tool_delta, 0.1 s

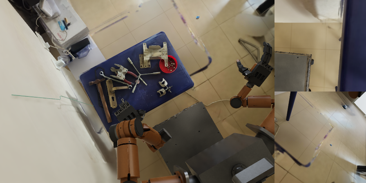R 742 1372 363, -35 63 69, -88 4 -48, 150, tips -94 -46 167, -184 -207 115, -160 -231 111, -37 -91 43, -19 -109 34. L -44 1461 11, 14 99 2, -96 13 25, 45, tips -94 75 148, -102 121 145, -79 138 137, -37 91 42, -18 109 35. Camera 1474, 0 99 10, 100 0 0

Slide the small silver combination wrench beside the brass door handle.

Ri500500500m500500500r500500500 L500499488500500500499t500500500i500500501m501500506r500500500l500500499
